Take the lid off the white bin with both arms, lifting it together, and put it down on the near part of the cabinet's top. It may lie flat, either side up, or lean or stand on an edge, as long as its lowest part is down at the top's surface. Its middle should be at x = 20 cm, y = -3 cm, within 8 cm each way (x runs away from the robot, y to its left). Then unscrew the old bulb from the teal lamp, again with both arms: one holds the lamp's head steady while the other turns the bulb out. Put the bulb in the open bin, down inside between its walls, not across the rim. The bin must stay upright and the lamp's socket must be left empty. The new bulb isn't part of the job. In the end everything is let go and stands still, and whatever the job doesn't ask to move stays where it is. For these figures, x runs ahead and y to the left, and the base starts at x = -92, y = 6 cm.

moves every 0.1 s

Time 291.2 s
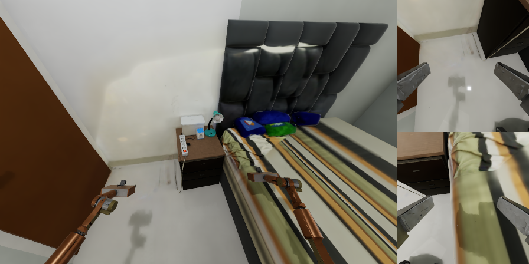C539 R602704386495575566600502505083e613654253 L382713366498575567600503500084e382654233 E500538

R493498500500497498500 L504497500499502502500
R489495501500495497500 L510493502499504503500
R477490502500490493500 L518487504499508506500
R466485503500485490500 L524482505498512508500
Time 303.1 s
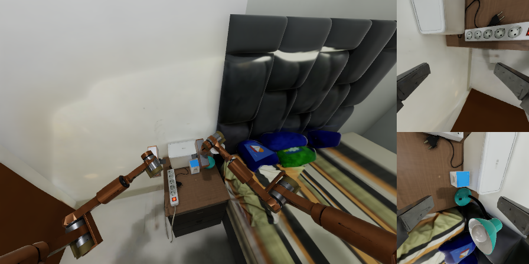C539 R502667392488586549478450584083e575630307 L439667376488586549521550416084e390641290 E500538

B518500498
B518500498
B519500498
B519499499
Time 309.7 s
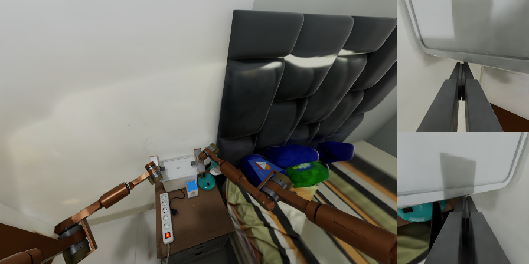C539 R500698402490587548479451584000e568626307 L432697385487586548521550416000e387643285 E500538

R494500499 L506500502
R494495498 L506496501
R496492499 L503493500
R497487499 L503487500
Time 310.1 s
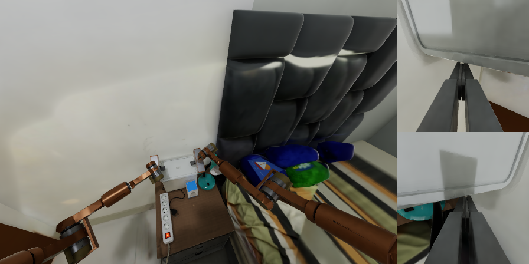C539 R500696402491587548478451585000e567625308 L431696385485587547521550416000e388642287 E500538

R497483499e499503496 L503483501
R497483499e498503495 L503483501
R497484498 L503483501
R497489499 L503488500
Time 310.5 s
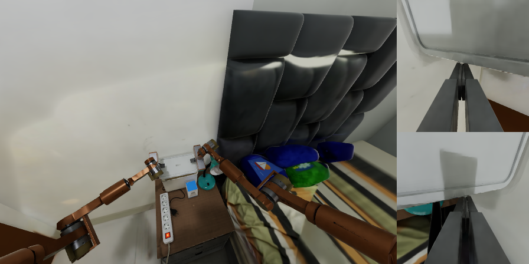C539 R500690402492587548478451584000e567625307 L432689385485587547521550416000e387642288 E500538

R497493499 L503492501
R497496499 L503496501
R497499499 L503499501
R497500499 L503500500
R497499499 L503500500
R497499499 L503499500
R497499499 L503499501
R497500499 L503500501
R496500499 L503500500
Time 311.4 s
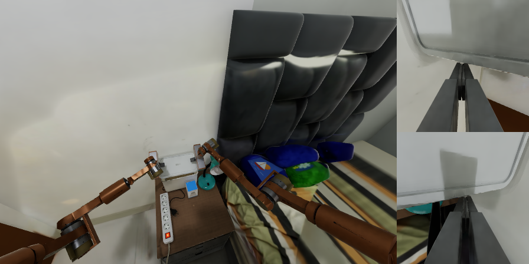C539 R500688402492587548478451584000e567625307 L432688385485587547521550416000e387641289 E500538

R497500499 L503499500
R497499499 L503499500
R497499499 L503500501
R497500498 L503500501
R497499499 L503499500
R497499499 L503499500
R497500499 L503500501
R497500499 L503500501
R497499499 L503499500
R497499499 L503499500
R497500499 L502499501
R497500499 L503500501
R499499492 L505500494
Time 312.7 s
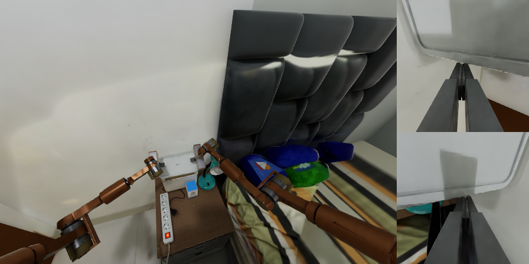C539 R500688401492587548478451584000e567626306 L432688385485587547521550416000e387642288 E500538

R502500485 L507499487
R506501473 L512500474
R510501463 L516501464
R514502453 L520502454
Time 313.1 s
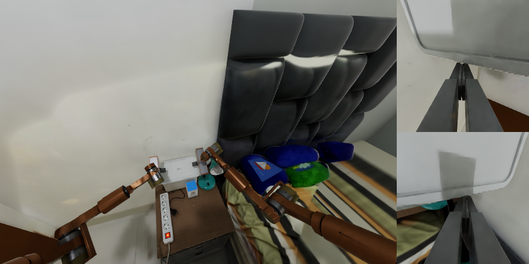C539 R504687390491587549478450584000e573635297 L436688372484587548521550416000e389645281 E500538

R516502445 L522501447
R517503443 L522502444
R517504443 L522502445
R519506446e534521468 L525505448
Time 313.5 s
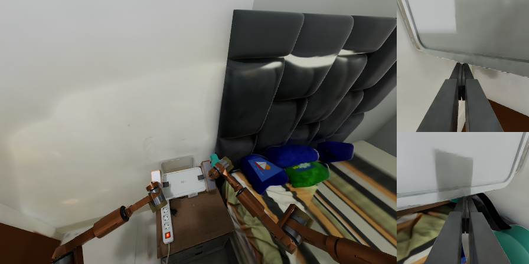C539 R513688369492587549479451584000e583646282 L444688352484586548521550416000e391650268 E500538

R522509449e537518470 L527508450
R527515455 L531515455e510504482
R529521459 L535520460e512502489
R531527465 L537525468
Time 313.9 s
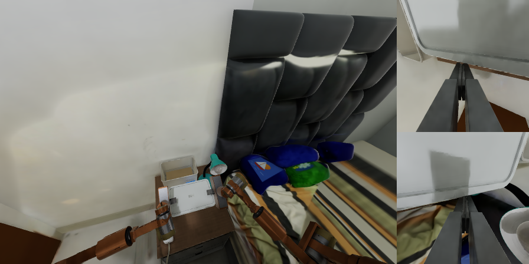C539 R527695349492587549479451584000e600653267 L459696331484586548521550416000e397652259 E500538

R533532470 L538530472
R527536477 L532534479
R520538483 L525536485e510499504
R512540490 L517539493e505498511
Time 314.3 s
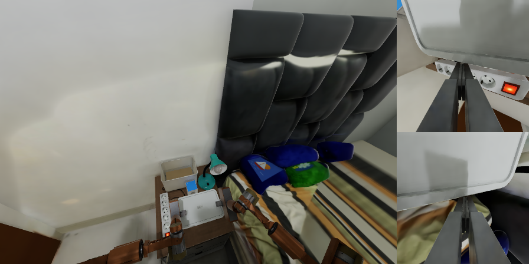C539 R539711341492587549478451584000e613655256 L470712323485587547521550416000e404652256 E500538

R507543496 L511541500
R504541498 L509539501
R503538499 L508536501
R501531499 L506530501e505497512
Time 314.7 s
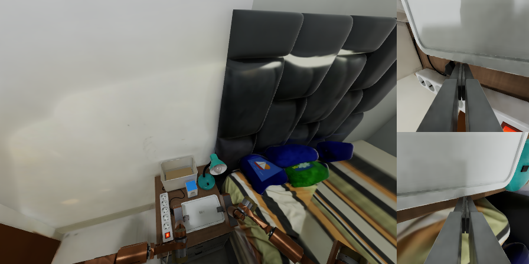C539 R541726340491587548478451584000e615655254 L473727323485587547521550416000e406652257 E500538

R499524499 L505524500e504497514
R498517499 L503516502
R498510499 L502510501
R501505500 L499505500
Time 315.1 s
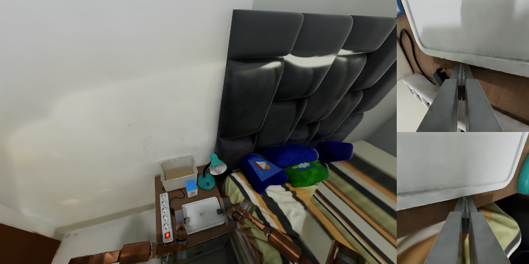C539 R542734340491587548478451584000e614655254 L473735324485587547521550416000e407651261 E500538

R503502500 L497502499e493499509
R505501501 L495500498e490499510
R507500501 L493499499
R506499501 L494500499
